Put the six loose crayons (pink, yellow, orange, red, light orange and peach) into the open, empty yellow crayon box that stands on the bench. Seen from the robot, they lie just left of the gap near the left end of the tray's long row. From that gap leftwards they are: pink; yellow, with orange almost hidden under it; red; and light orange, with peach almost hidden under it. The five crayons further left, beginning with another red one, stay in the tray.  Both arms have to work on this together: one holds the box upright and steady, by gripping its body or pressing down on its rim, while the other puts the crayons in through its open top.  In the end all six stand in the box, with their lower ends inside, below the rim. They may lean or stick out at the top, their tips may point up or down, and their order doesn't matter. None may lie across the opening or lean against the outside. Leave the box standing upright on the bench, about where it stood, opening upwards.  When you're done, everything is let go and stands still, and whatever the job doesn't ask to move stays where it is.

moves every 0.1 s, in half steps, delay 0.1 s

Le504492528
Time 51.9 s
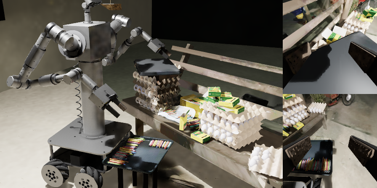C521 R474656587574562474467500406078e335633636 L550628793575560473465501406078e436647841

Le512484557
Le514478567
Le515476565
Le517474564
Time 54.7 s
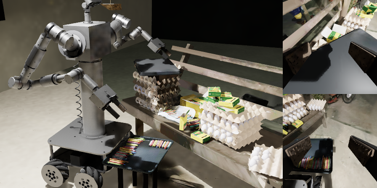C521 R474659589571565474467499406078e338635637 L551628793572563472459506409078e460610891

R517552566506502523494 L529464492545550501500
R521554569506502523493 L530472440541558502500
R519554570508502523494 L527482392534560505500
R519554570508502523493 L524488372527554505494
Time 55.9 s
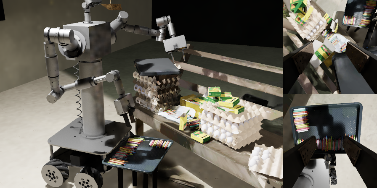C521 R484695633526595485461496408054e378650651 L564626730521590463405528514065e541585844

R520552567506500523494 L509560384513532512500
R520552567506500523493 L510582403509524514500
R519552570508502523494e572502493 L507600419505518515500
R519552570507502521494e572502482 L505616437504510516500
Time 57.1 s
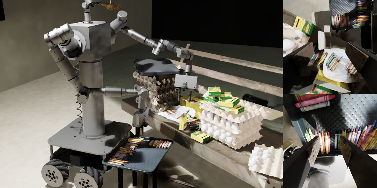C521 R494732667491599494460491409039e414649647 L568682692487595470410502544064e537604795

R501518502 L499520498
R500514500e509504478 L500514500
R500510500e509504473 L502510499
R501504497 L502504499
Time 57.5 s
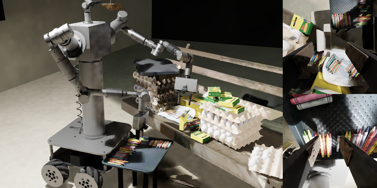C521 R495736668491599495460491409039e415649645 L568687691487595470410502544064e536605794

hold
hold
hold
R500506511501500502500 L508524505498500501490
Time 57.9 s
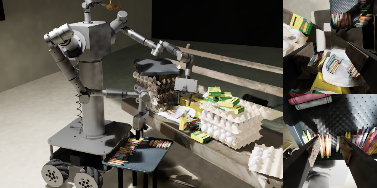C521 R495737668491599494460491409039e416650644 L568687691487595470410502544064e535606793

R499510522501498504500 L515546512497502503490
R499510522503498503500 L518560515498502505490
R500510517503498503500 L517564513498502505492
R500514513e518496491 L509552507499500503493
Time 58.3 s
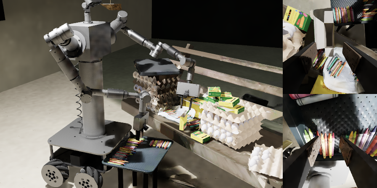C521 R494739670489599495461491408039e418649645 L572697694485594469411501546051e533608791

R501518508e519496487 L501540502498500501495
R501518504 L501526497
R501516497 L502514495
R501512496 L501508496
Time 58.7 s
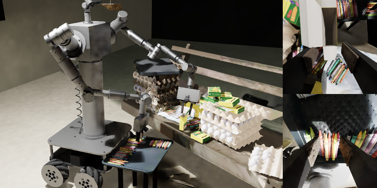C521 R494742673488599496462492408039e420648644 L573706695484593468411500546046e531611787

R500510494 L499508498
R501504497 L500504500
Re510498492
Re508498493
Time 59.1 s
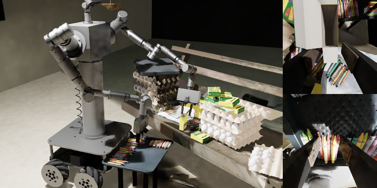C521 R495744672489599496462492408039e421648643 L573707695484593468411500546046e530611786

hold
hold
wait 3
R500500500501500502495 L500500500500500500495
R500502500501500502495 L499500498500500500495
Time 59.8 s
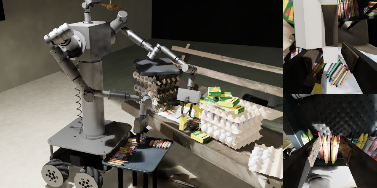C521 R495744672488599496462492408037e421648642 L573707695484593468411500546045e530611786

R500500500500500500494 L500500500500500500494
R499500498500500500494 L500500500500500500494
R500500500500500500494 L500500500500500500494
R500500500500500500494 L500500500500500500494
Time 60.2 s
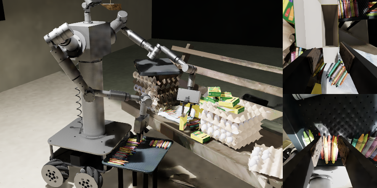C521 R495744672489599496462492408030e422648642 L573707695484593468411500546037e530611786

R500500500500500500494 L500500500500500500494
R500500500500500500494 L500500500500500500494
R500500500500500500494 L500500500500500500494
R500500500500500500494 L500500500500500500494
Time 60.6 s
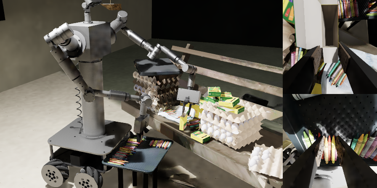C521 R495744672489599496462492408022e422648642 L573707695484593468411500546030e530611786

R500500500500500500494 L500500500500500500494
R500500500500500500494 L500500500500500500495
R500500500500500500494 L500500500500500500495
R500500500500500500495 L500500500500500500507
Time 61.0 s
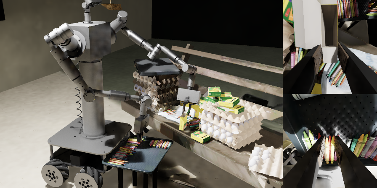C521 R495744672489599496462492408017e422648642 L573707695484593468411500546028e530611786

R500500500500500500495
R500500500500500500495
R500500500500500500495
R500500500500500500495
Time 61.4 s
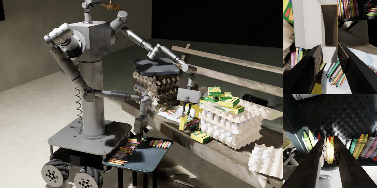C521 R495744672489599496462492408014e421648642 L573707695484593468411500546028e530611786

R508478497498500494495 L499498498504500499500
R514456493498500488507 L499496496
R529434492498500477500 L496496495506500498500
R543416491497502467500 L497496497508500497500
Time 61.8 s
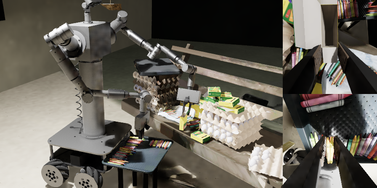C521 R499737671496600495461494408014e418649641 L573706694484594470411500546028e530610785

R551416494495502462500 L498496494506500498500
R559418498493500456500e462512478 L499496496505498496500
R560420495494500453500e463512473 L497496497505500496500
R560418495494500453500 L496496499506500498500
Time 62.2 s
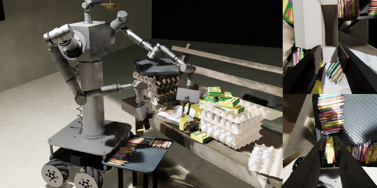C521 R510718670527596491460502408014e409652638 L572705693487595473411500546028e530609783

R560418495494500453500 L497496499506500498500
R561418497494500453500 L499498498506500498500
R561418497494502455500
R561416497494500455500
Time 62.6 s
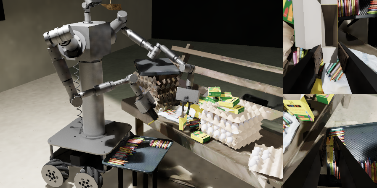C521 R524700670559580487462513408014e403654633 L572705693488596476411500546028e529608781

R561416497492500454500
R558418496492500454500
R565424504494500453500
R574430511494500453500e513498512
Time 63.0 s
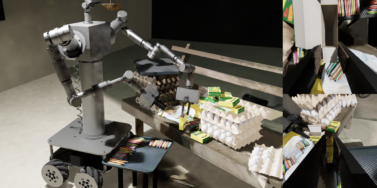C521 R538682669583554483467521408014e402654631 L572705693488596477411500546028e529608781

R581458520493500456500e528496524
R590480527493500458500
R579496529492500467500
R567502527492500473500
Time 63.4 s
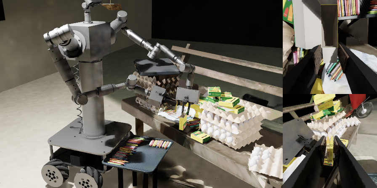C521 R555675672595524480474527407014e409653634 L572705693488597477411500545028e529608781

R544510520495498481500
R526516514495498487500
R514514510497500492500
R506514506498500494500
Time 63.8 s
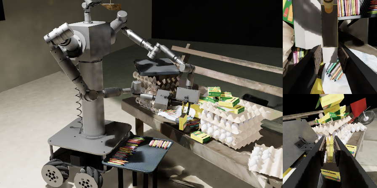C521 R564678676598511481478527406014e419650636 L572705693488597477411500545028e529608781

R502510506
R501508502
hold
hold
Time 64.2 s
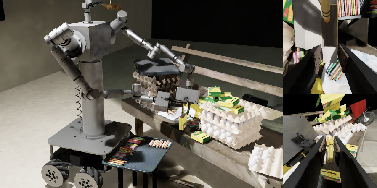C521 R564681677598508481479528406014e421650637 L572705693488597477411500545028e529608781

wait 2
R498504505
R495510510
R497526510
R499542504
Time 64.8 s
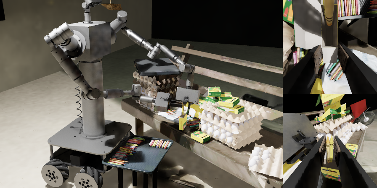C521 R564683678598508481479528406014e422649638 L572705693488597477411500545028e529608781

R501548502492500503500
R501546502489498506500
R501540504489498506500
R503536503487500505500
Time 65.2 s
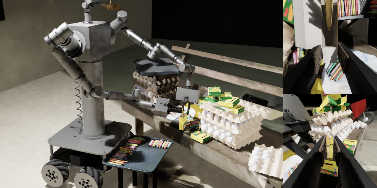C521 R564693678598510480478522405014e425648641 L572705693488597477411500545028e529608781

R502526506491500503500
R502516506493500505500
R501512504e515494501
R501510504e516494498
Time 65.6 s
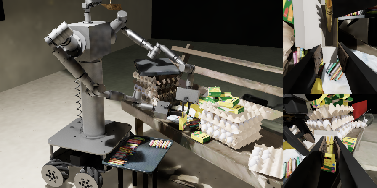C521 R564698679597512480478515404014e427646644 L572705693488597477411500545028e529608781

R502504499
hold
hold
hold
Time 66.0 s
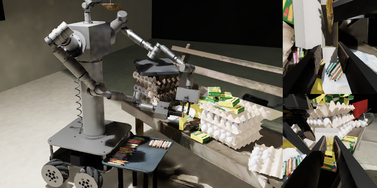C521 R564699680597512480478515404014e429646644 L572705693488597477411500545028e529608781

hold
R500500500498500501514
R500500500498500501512
hold
hold
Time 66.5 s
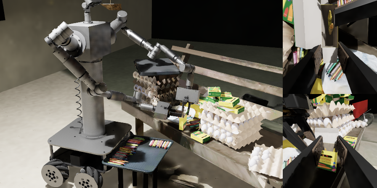C521 R564699680597512480478515403027e429646644 L572705693488597477411500545028e529608781

hold
hold
R473496501
R447492500
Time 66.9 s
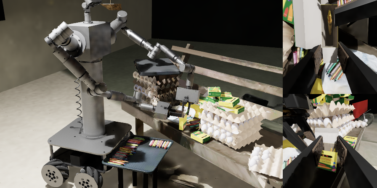C521 R564698680597512480479514403027e427647643 L572705693488597477411500545028e529608781

R420506497502502518500
R403514497505504537500
R400528494513508553508
R402540495514508567508e425508521
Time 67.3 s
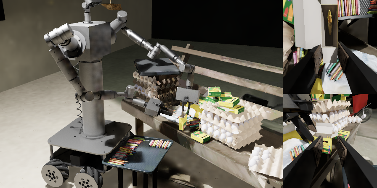C521 R546699680593530479474510404030e411652639 L572705693488597477411500545028e529608781

R404540494517508570508e461500521
R406540498516508569506
R408536499514508569508
R410530503514508569506
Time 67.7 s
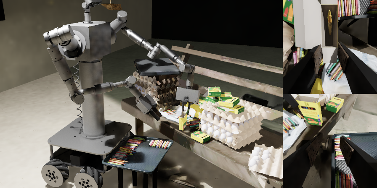C521 R525707679563575479465503406042e402653645 L572705693488597477411500545028e529608781

R404540499514508567506e550488510
R401552491512508568505e559490494
R410572475507504555500
R418586468506502540500
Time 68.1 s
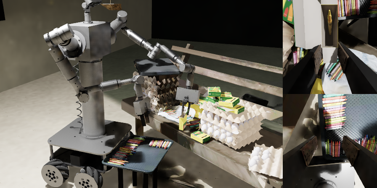C521 R504718677517597485461492408051e411650648 L572705693488597477411500545028e529608781

R447582472505502526500
R481570483502502512500e515502476
R495554491e516502475
R500540494
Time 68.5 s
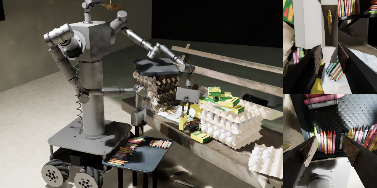C521 R494735672499599487462488408051e413650645 L572705693488597477411500545028e529608781

R501528497
R499520498
R499514498
R500510500e507502485
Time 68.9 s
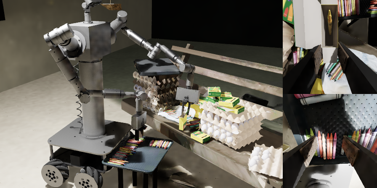C521 R494740672499599487462488408051e414650644 L572705693488597477411500545028e529608781

R502504499e507502485
hold
hold
hold
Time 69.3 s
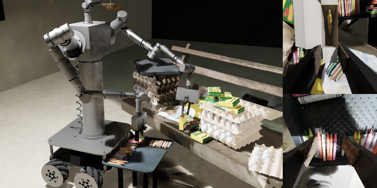C521 R494741672499599487462488408051e415650642 L572705693488597477411500545028e529608781

hold
R499510498
R499520496
R499518498
R500514500
R500510500
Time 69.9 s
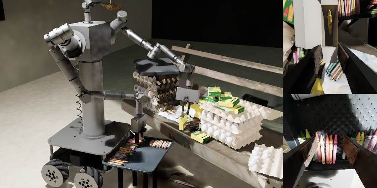C521 R494744671499599487462488408051e415650642 L572705693488597477411500545028e529608781

R499508498
R497504497500502500495e503502484
R494502496500502500495e500504481
R495502493500500500494
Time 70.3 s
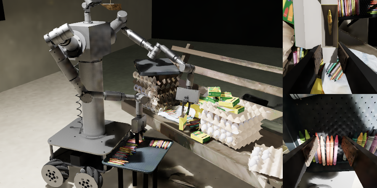C521 R494745671499599487461488409048e416650640 L572705693488597477411500545028e529608781

R498500494500500500494
R498500494500500500494
R498500494500500500494
R499500498512508515494
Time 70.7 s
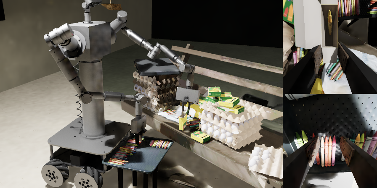C521 R494745670500599487461488409040e417650639 L572705693488597477411500545028e529608781

R504502501524518532494
R508500499516512520500
R506496500
hold
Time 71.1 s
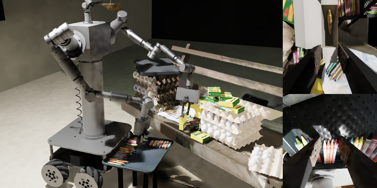C521 R495745668486599498455492411035e424648638 L572705693488597477411500545028e529608781

hold
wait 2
R495500504
R491502505
R494502502
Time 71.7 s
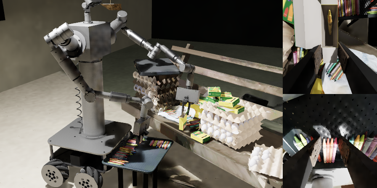C521 R494746669485599498455492411034e423648638 L572705693488597477411500545028e529608781

hold
R500500500500500500495
R500500500500500500495
R502500499500500500494
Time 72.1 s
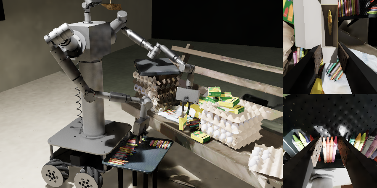C521 R494746669485599498455492411032e423648638 L572705693488597477411500545028e529608781

R500500500500500500495
R500500500500500500494
R500502500500500500495
R500500500500500500495
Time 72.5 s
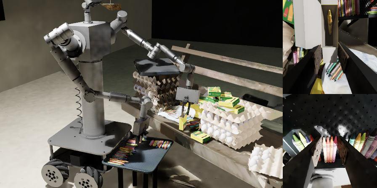C521 R494746669485599498455492411030e423648638 L572705693488597477411500545028e529608781

R500500500500500500507
R511478496499500492500
R522454490497500486500
R535430490496502476500
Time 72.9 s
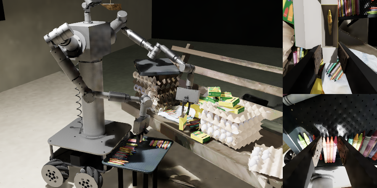C521 R495742669489599498456493411030e420649638 L572705693488597477411500545028e529608781

R546414492497502467500
R552414496497500461500
R557418499494502455500
R560416502494502453500
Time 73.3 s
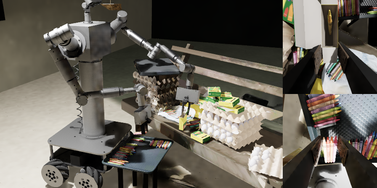C521 R506724668515599495454502411030e412652635 L572705693488597477411500545028e529608781

R560416502494500453500
R560416502494500453500
R560416502494502453500
R560416502494502453500
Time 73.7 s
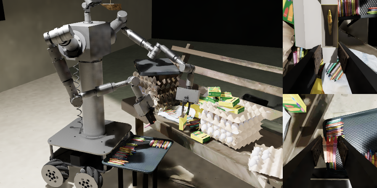C521 R519706669549586490456515411030e404654632 L572705693488597477411500545028e529608781

R558416502494500453500
R558416502494500453500
R559414500494500453500e485502501
R567420508494500453500e495500510
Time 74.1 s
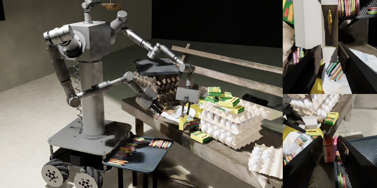C521 R533687669577563486463525411030e401655630 L572705693488597477411500545028e529608781

R571428515494500453500
R581456524493500456500
R591478529493500458500
R579494529494500466500
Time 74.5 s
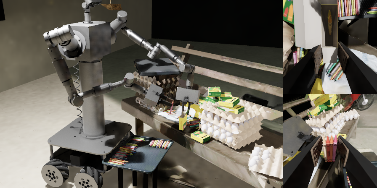C521 R550676671593532483472533410030e404654632 L572705693488597477411500545028e529608781

R567502527494500472500
R546512522495498481500
R527518516495498487500
R512516510498500490500
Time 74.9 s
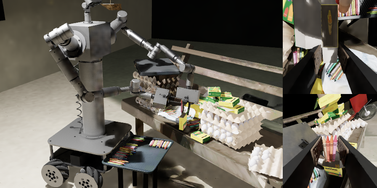C521 R562677676598513483479535409030e416652635 L572705693488597477411500545028e529608781

R505516507
R504510505
R503506501499500496500
hold
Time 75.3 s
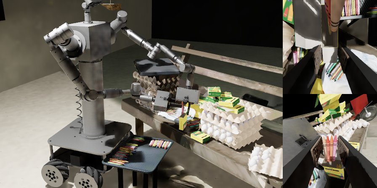C521 R563681677598510483480535409030e419651636 L572705693488597477411500545028e529608781

hold
hold
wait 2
R502504506501500502500
R505510509
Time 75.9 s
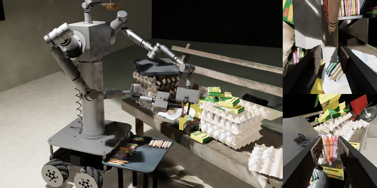C521 R563681677598509482480535408030e420650637 L572705693488597477411500545028e529608781

R507524512
R507540512
R507546514495498504500
R508544516489498506500
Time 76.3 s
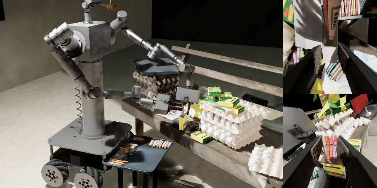C521 R565688679598510482480535408030e423649640 L572705693488597477411500545028e529608781

R507536514489500506500
R507528514488500507500
R506522511489500504500
R503516509492500503500
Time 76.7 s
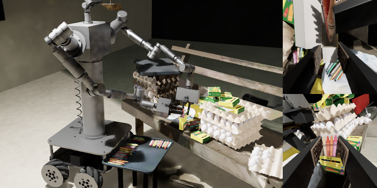C521 R566695682597513482479526406030e428646644 L572705693488597477411500545028e529608781

R503510508e518492502
R502506506498500501500e516494498
R503504501
hold
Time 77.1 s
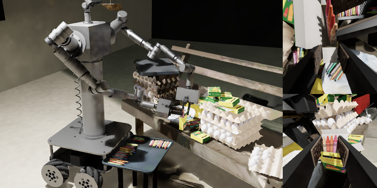C521 R567697684597514482479523405030e431644646 L572705693488597477411500545028e529608781

hold
hold
R500500500500500500514
R500500500500500500512
